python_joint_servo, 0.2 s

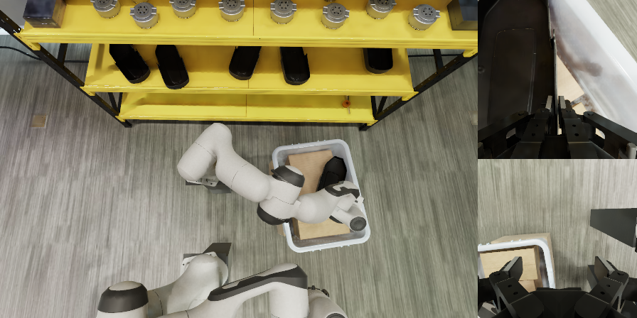R joints -1 -40 1 -152 -1 113 45, 338 -252 711, 0 -2 -100, -100 0 0, 85. L joints -39 68 25 -82 3 147 -141, 689 88 298, 20 38 -91, 90 -44 1, 6. Camera 125 4 1648, 0 23 -97, 100 -2 0
right.servo_j([-0.013, -0.691, 0.019, -2.661, -0.009, 1.976, 0.792])
right.gripper.move(0.085)
left.servo_j([-0.688, 1.194, 0.442, -1.428, 0.056, 2.571, -2.463])
left.gripper.move(0.006)

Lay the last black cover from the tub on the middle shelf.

left.servo_j([-0.733, 0.990, 0.467, -1.592, 0.080, 2.526, -2.415])
left.gripper.move(0.000)
